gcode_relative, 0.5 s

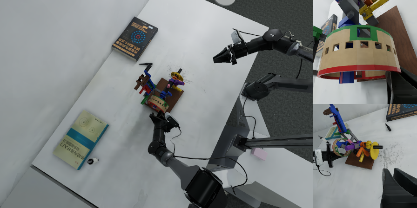R 275 -249 203, 69 51 -52, 28 -84 -46, 12. L 382 76 62, 33 -77 -54, -77 10 -63, 4. Camera 321 237 876, 13 -22 -97, -87 -49 0

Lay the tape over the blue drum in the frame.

T1 G91 G1 X0.0 Y0.0 Z0.0 A0.0 B0.0 C0.0 S11.8
T2 G91 G1 X-1.4 Y-14.9 Z0.0 A0.0 B0.0 C0.0 S0.0
